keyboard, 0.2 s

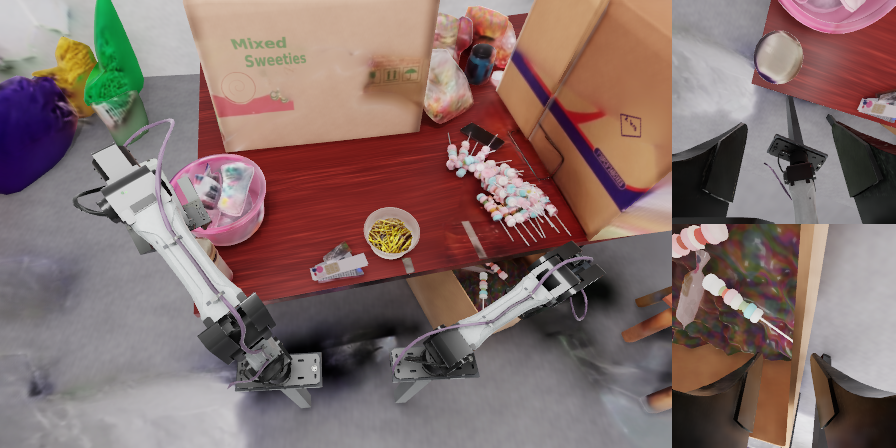R 559 1171 417, 13 94 31, 36 24 -90, 50. L -339 633 381, -22 88 43, 87 -2 50, 87. Camera 1618, -2 84 53, 100 3 0

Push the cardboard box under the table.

R> d1 r20 i3 j1
